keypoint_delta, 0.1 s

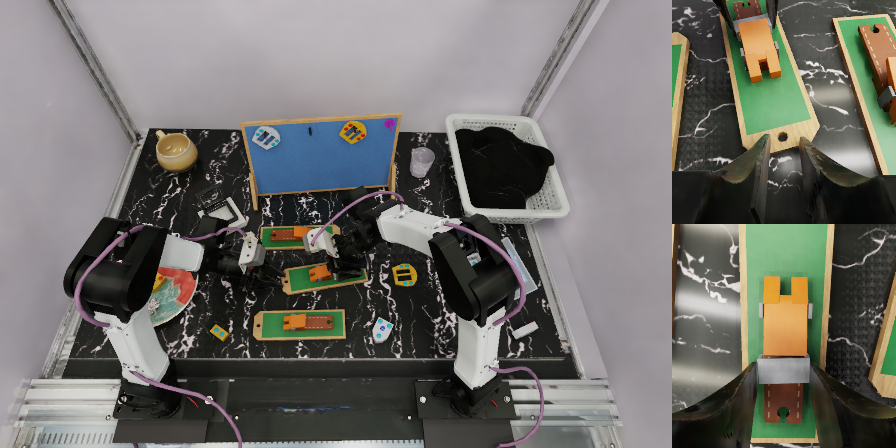R 22 864 416, -60 79 -14, -23 0 97, 38. L -117 864 391, 96 27 -7, -7 1 -100, 22. Camera 889, 2 84 54, 100 -2 0

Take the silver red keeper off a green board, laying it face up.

R526495503512512519520512497 L497508496496517507493520498
